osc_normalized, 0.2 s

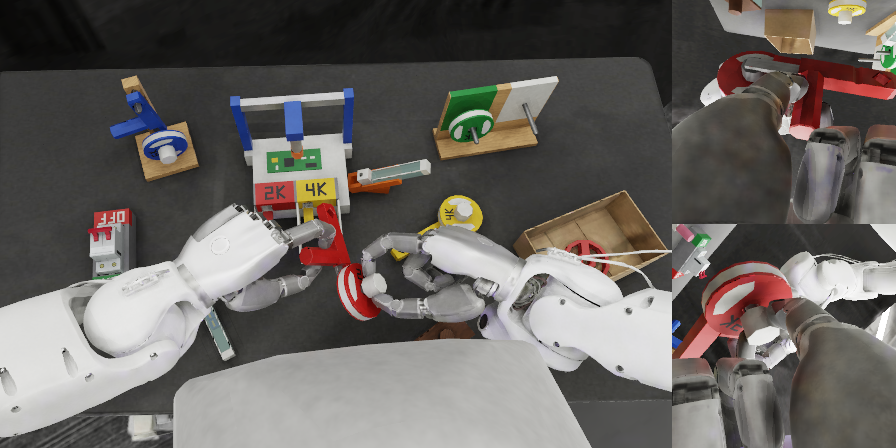R 334 -22 201, -23 90 -37, -96 -26 -4, 21, tips -38 -79 197, -36 -108 195, -16 -72 106, 1 -77 95, 21 -84 84. L 372 43 197, 22 -69 -69, 79 -29 54, 17, tips -42 82 195, -41 109 195, -17 71 106, 1 78 96, 18 81 87. Camera 158 26 840, 37 0 -93, -1 -100 0

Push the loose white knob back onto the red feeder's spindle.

[-0.007, 0.026, -0.022, 0.000, 0.000, 0.000, 0.86, 0.000, 0.000, 0.000, 0.000, 0.000, 0.000, 0.000, 0.000, 0.000, 0.000, 0.000, 0.000, 0.000, 0.000, 0.000, 0.000, 0.000, 0.000, 0.000, 0.000, 0.000, 1.00, 0.000, 0.000, 0.000, 0.000, 0.000, 0.000, 0.000, 0.000, 0.000, 0.000, 0.000, 0.000, 0.000, 0.000, 0.000]
